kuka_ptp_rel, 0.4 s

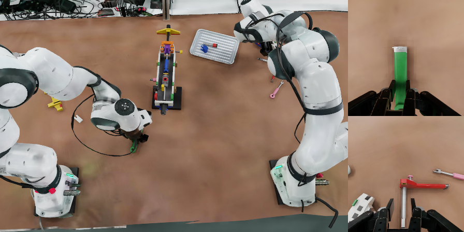R joints 26 48 -22 -86 -14 110 130, 627 -543 69, -25 -53 -81, -91 41 1, 36. L joints -8 18 -47 -154 44 160 -76, 177 178 24, 1 1 -100, -32 -95 -1, 23. Camera -271 20 1221, 43 -2 -90, -4 -100 0

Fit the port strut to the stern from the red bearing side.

R: PTP_REL {A1 -0.02, A2 -0.01, A3 -0.02, A4 0.02, A5 0.00, A6 -0.03, A7 -0.16}
R: GRIP(36.7)
L: PTP_REL {A1 0.05, A2 0.08, A3 0.02, A4 0.04, A5 0.19, A6 0.01, A7 -0.11}
L: GRIP(0.0)
